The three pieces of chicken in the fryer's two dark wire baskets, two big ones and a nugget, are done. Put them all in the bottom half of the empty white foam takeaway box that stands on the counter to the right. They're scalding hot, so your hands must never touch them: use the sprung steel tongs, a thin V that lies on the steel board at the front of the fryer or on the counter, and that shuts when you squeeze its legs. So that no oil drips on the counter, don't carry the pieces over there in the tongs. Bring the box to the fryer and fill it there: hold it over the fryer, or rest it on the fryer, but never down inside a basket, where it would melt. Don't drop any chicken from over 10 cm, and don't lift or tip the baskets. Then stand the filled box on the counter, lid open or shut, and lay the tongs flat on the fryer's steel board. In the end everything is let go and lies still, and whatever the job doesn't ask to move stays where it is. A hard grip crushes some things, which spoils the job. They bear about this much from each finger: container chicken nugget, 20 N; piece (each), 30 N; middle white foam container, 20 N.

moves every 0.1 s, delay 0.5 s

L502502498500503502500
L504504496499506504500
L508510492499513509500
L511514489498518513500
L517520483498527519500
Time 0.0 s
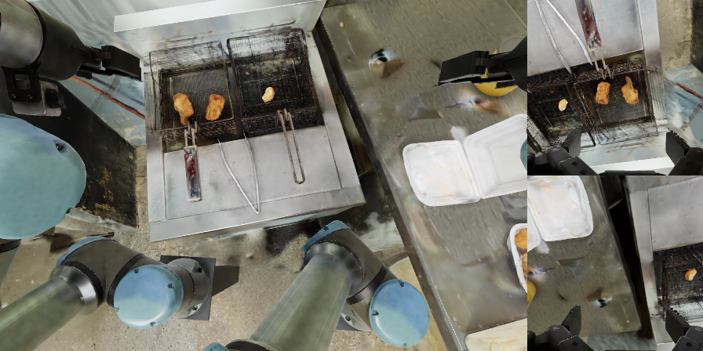C571 R582587321504587550400501506087 L433590330504589546400501507088

L520523480497531522500
L523526478497536525500
L523527477496537526500
L524527477496538527500
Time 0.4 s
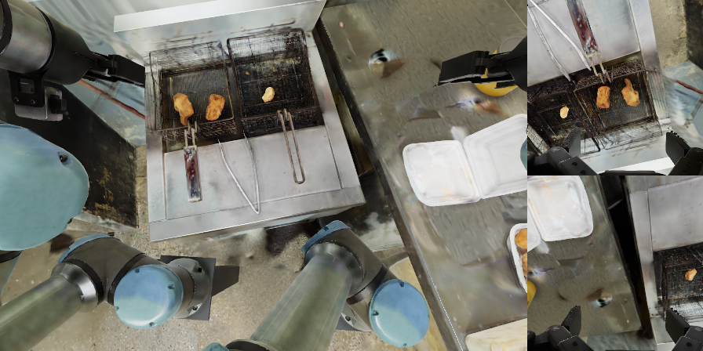C571 R582587321504587550400501506087 L436594327501590544404489525088

L524528477496538527500
L525530481497538526500
L526533484497538526500
L526538490496538526500
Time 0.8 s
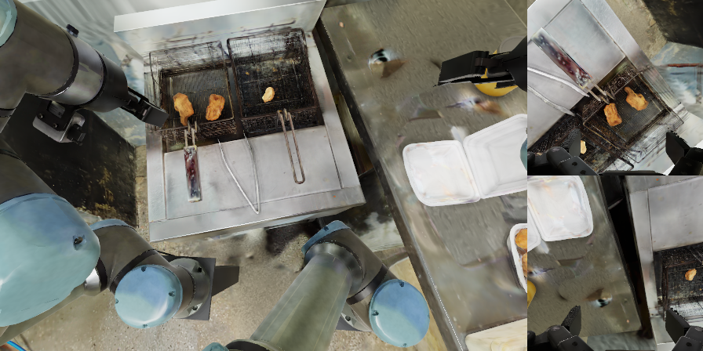C571 R582587321504587550400501506087 L443602320493591542427467560088

L527541493496538527500
L527546498496538527500
L529548500497538527500
L528551503496538526500
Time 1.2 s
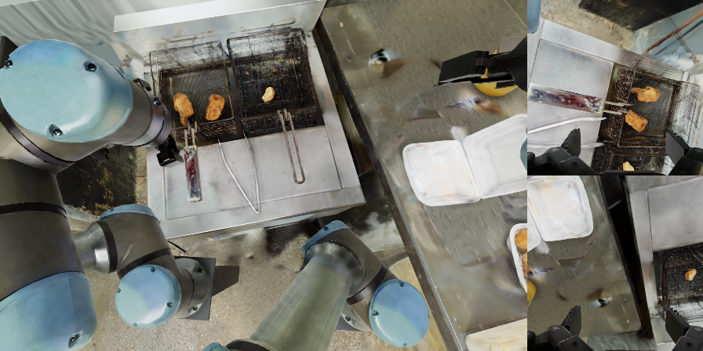C571 R582587321504587550400501506087 L452613312482588544478453586088

L528551503496537526500
L527554502497534524500
L528556501498532523500
L526559501498527519500
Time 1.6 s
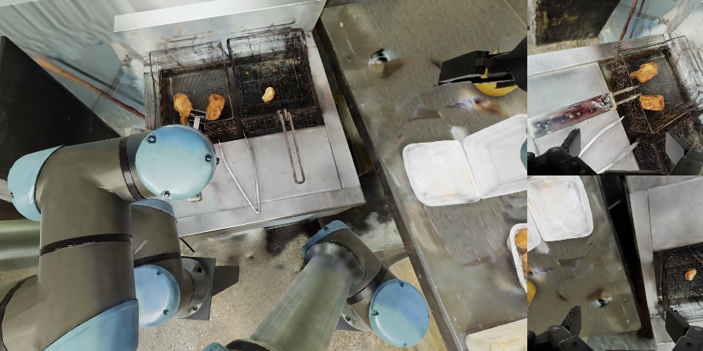C571 R582587321504587550400501506087 L462629311475583550536460584088

L525560500497523516500
L520553499498516511500
L516546499499512509500
L510532499500507505500
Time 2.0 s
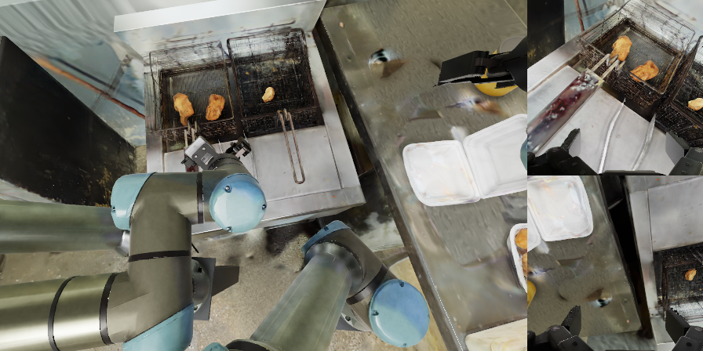C571 R582587321504587550400501506087 L473649312475577558579481559088

L507523500500505504500
L503510500
L501504500
hold
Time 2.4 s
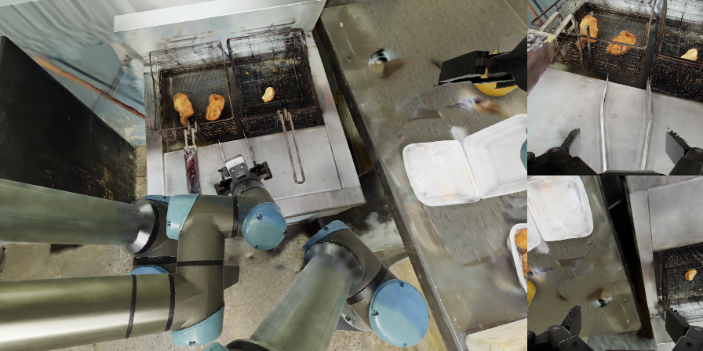C571 R582587321504587550400501506087 L481669311476575562592497539088

hold
hold
hold
L499506504
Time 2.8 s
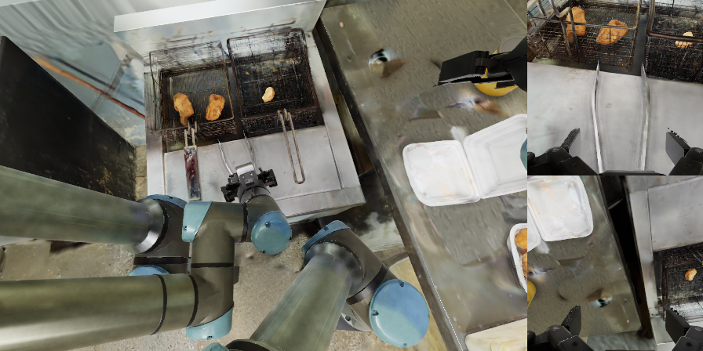C571 R582587321504587550400501506087 L482675311476574563594500535088

L498512507
L494523514
L493530517
L493530515
L495525510
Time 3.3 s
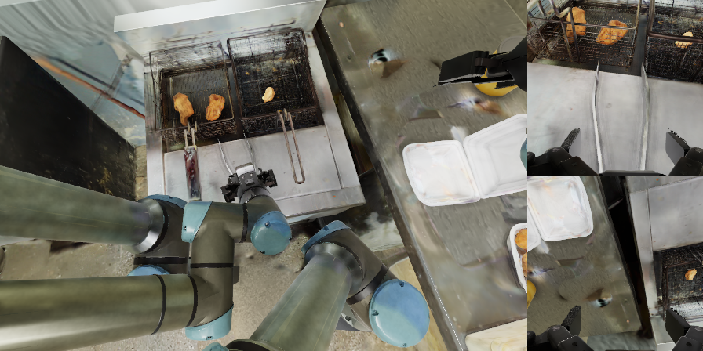C571 R582587321504587550400501506087 L483675311477574563594500535088

L498516505
L498511502
L499504500500501500481
L499501500500501500481
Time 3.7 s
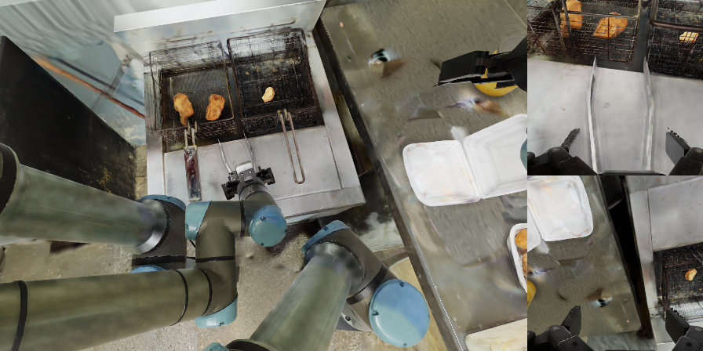C571 R582587321504587550400501506087 L481685317477574563594500535088

L500499500500500500482
hold
L501495497
L503489494
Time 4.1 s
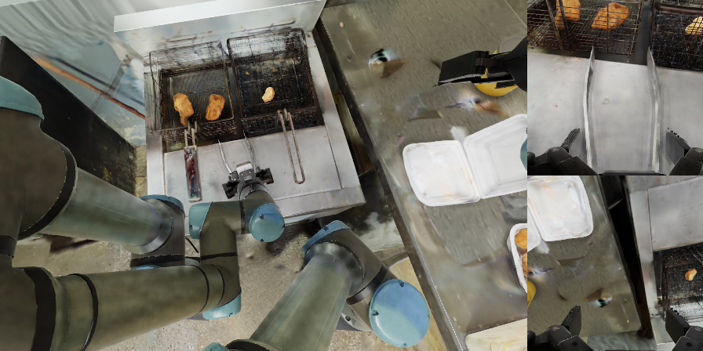C571 R582587321504587550400501506087 L480689318477574563594500535087

L506478488
L507471484
L507473486
L505480490
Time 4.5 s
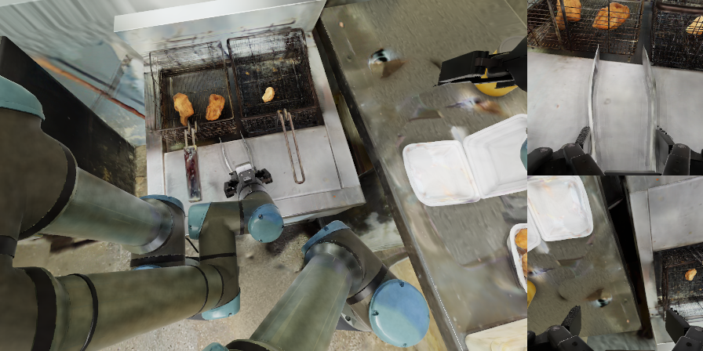C571 R582587321504587550400501506087 L480689318476574563594501534069

L502490495
L501495497
L501500500
L501500500
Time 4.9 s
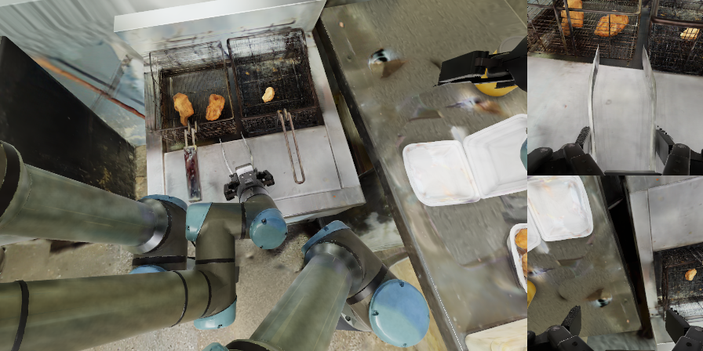C571 R582587321504587550400501506087 L482680313477574563594500534069

hold
hold
hold
hold
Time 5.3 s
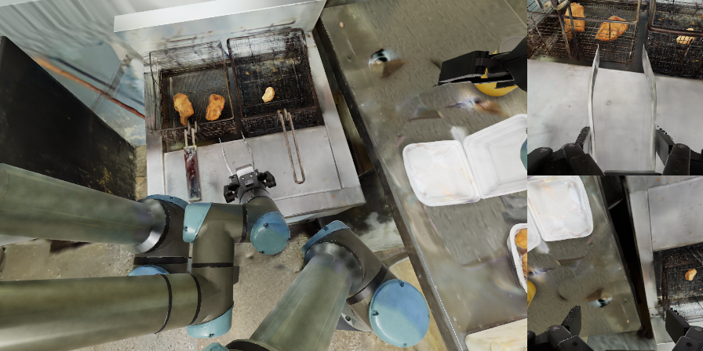C571 R582587321504587550400501506087 L482677311477574563594500534069

R502503502499502500460 L500495501496500499500
R503506504498503500460 L500489502492500497500
R507513508495507499460 L500475506483500494500
R509518511493510499460 L500466509477500491500
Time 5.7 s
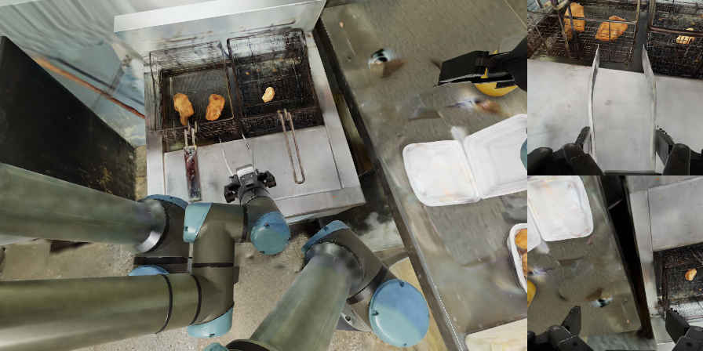C571 R582587321504587550400501506087 L482677312477574563594500535069

R513526517491516498472 L498457515472500489500
R515531520489518498481 L496456518471501489500
R518537524487522498500 L491455513476502492500
R521539525485523498500 L487458506482503495500
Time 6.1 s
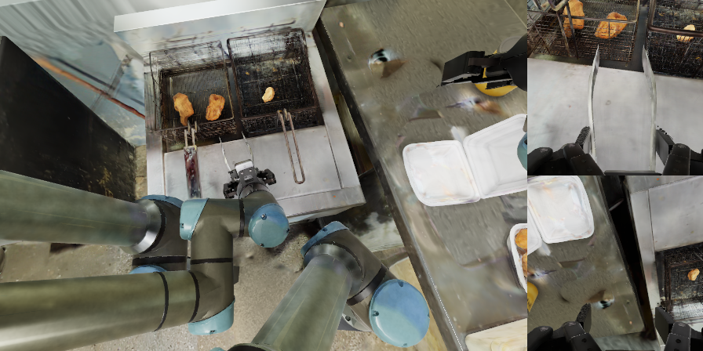C571 R584588322506588547401501510053 L482674312479580556594501534069

R522541527485525497500 L489456496486505496500
R522541527485525497500 L494453493486507496500
R521541527485525497500 L505449496479509494500
R521541526485525497500 L511448502472510494500
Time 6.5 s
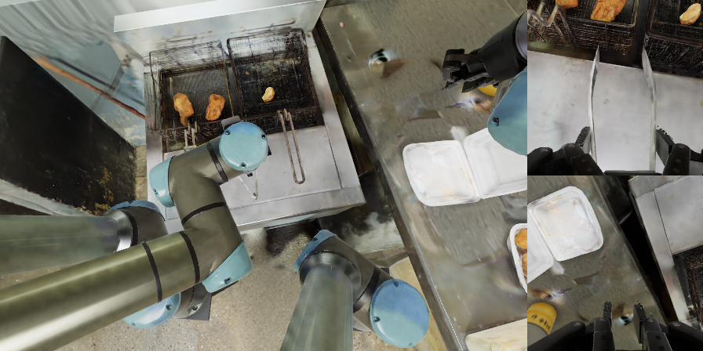C571 R589599329517593532405506531025 L481658318491597524594500533069

R520541526484524497500 L515455519472511494500
R520541527485524497500 L514464530476513495500
R520541524485524498500 L513478551485516498500
R521542521485524497500 L513485564490518499500
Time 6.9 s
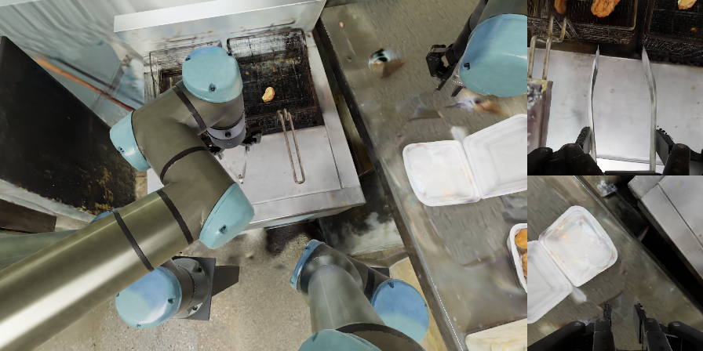C571 R597615338526596506420518558025 L479641316497600504597502525069

R521542514486522498500 L513492575495519500500
R522543509487521497500 L512493579496519500500
R521544500488519498500 L512501576497518501500
R522544495489518498500 L511507571497517501500
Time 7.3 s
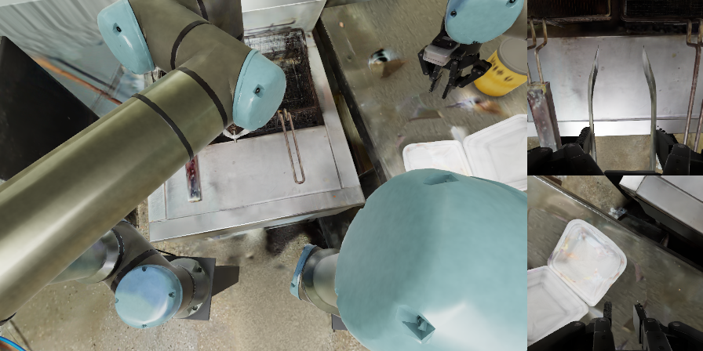C571 R605630348527594479442534574025 L484626326501596473600501509069

R522544488490517498500 L510526555497512500500
R522544484490516498500 L509539544498508500500
R520542483491514498500 L507551528
R519539485492513499500 L507552522
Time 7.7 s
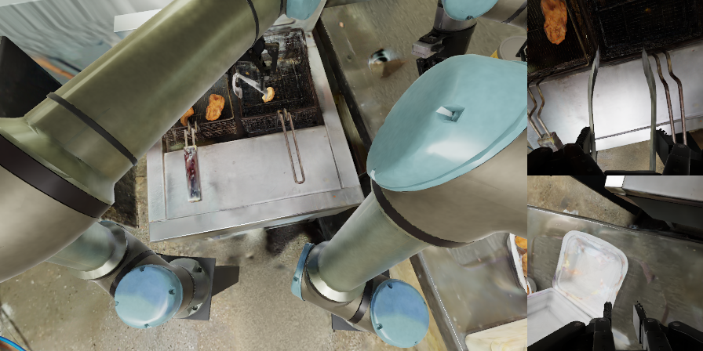C571 R612645352521587456465549580025 L489623354494595468599501484069

R516531488494510499500 L504542513
R513526489495509499500 L503529509
R508517493496506499500 L501513504
R506512495497504499500 L500507501
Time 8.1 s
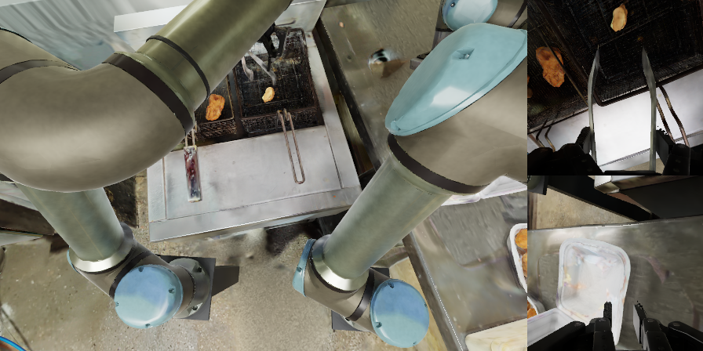C571 R620662346513581442482559579025 L493635372490594467596501472069

R503505498 L499502500
R502503499 L499501500
L499501500
hold
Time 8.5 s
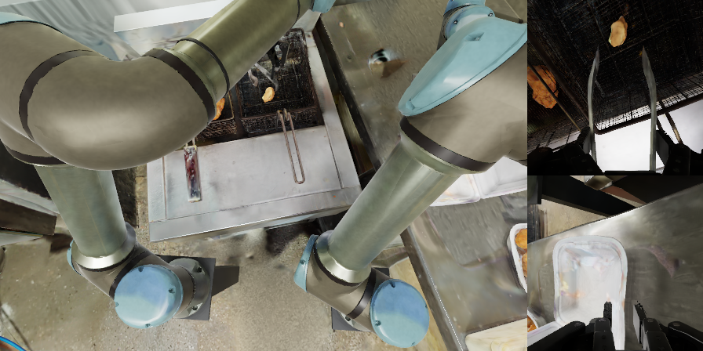C571 R625672342506576436493565576025 L495647376490594467596501472069

hold
hold
R501505495 L495501503501506500500
R501510490500501500500 L491501506501512499500
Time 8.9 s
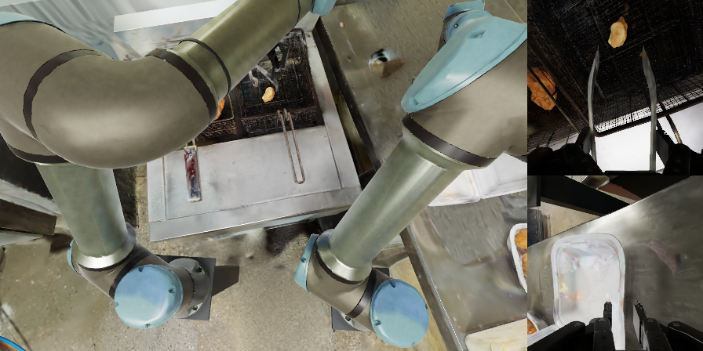C571 R626673342506575435494566575025 L495647376490594467596501472069

R502519481 L487506510501518499500
R502523478 L487511512501521499500
R502523478 L492526510501514500500
R501520481 L498536506500507500500
R501513487 L503537504
R501508491 L503532505
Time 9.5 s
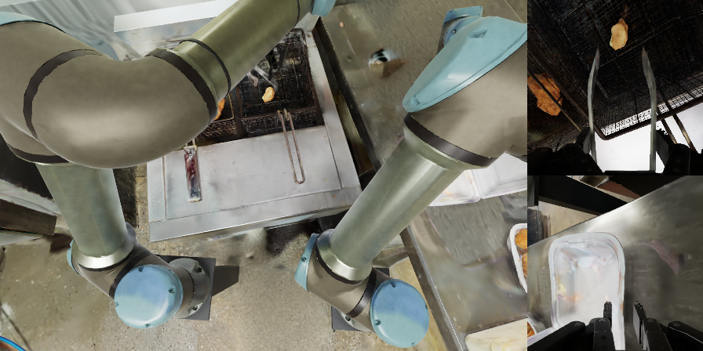C571 R626676339505575434494566575025 L492648378486594469592500461069

R500501497500501500485 L503521505
R500499499500501500485 L503514504
R500498500500501500486 L502504502500500500460
L501500501500500500460
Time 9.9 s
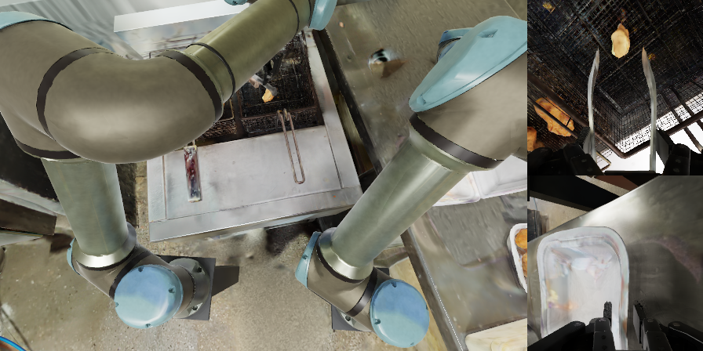C571 R626685331505575434494566575025 L490659381483594472586500449069

R498496501 L501498500500500500460
R497492502 L501497500500500500467
R493480507 L501491500500500500473
R490471511 L501485500501500500474
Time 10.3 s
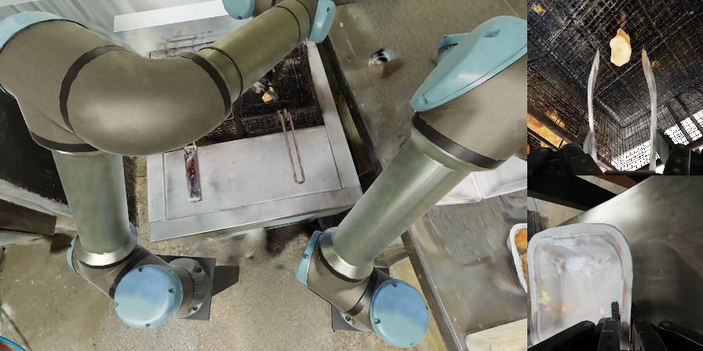C571 R627685331505575434495566575010 L491665382483594471586500449068

R489472512 L501464501501500500474
R491478510 L501447501
R495489505 L501446501
R498494503 L501458500
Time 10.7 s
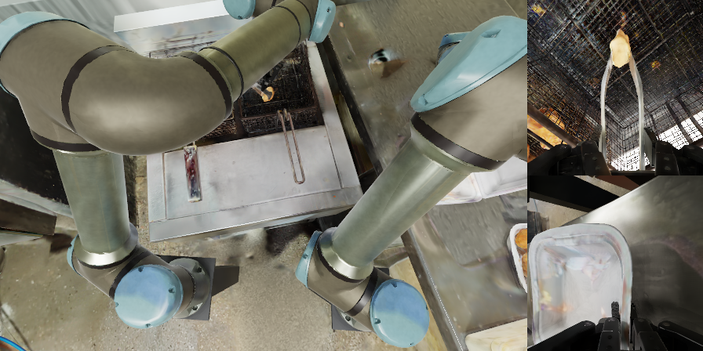C571 R626683331505575434495566575010 L491664382482594471586500449046

L501477500
L501489500
L500498499
L501498500
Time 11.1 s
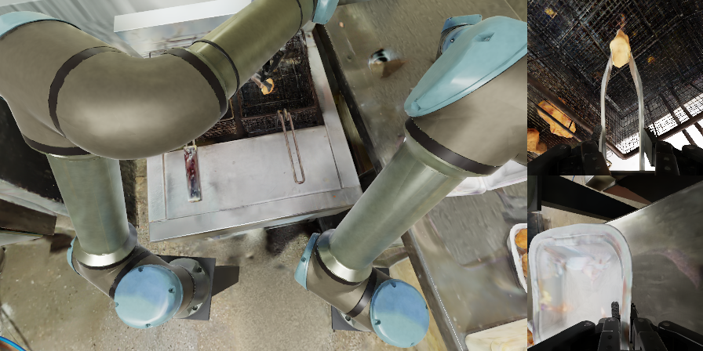C571 R623674335505575434495566575010 L491649383482594472586501449045

L501498499
L501498500
hold
hold
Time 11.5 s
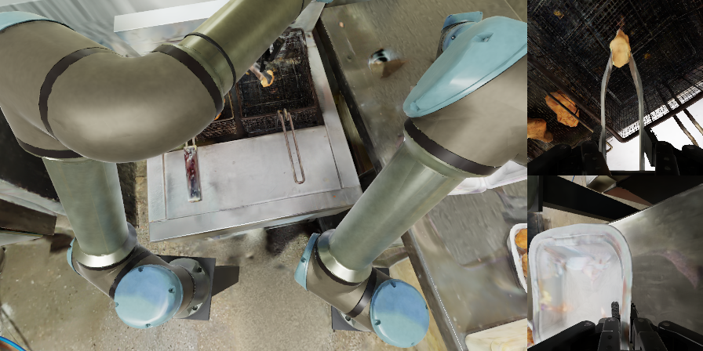C571 R623674335505575434495566575010 L491644383482594472586501449045

hold
R496496501501502500500 L499491501500502500490
R493491502501504500500 L497483501500504500490
R485480503502509500500 L494464503500510500490
R479473505502513500500 L492452503500515500490
R470461507504520499500 L491443501500523499490
R464456508504523499500 L491443498500527499490
R461454507504527498500 L493446495500531500490
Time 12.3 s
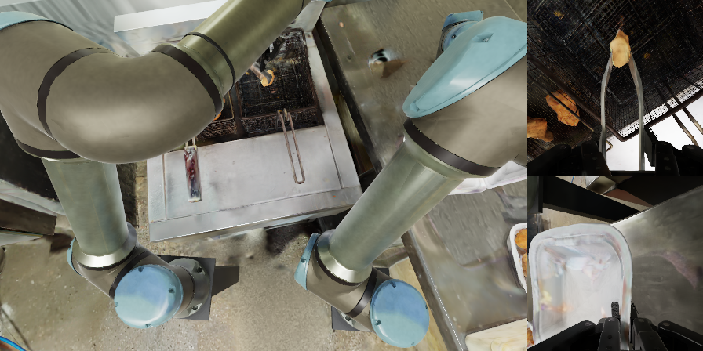C571 R621672335503576435497565576010 L491641383482594472585501447045

R461458507503529499500 L494449494500532500490
R463464507503532498500 L497452493500534500490
R464469506503533499500 L498452495500534500490
R464476504502534498500 L502455494500534500490
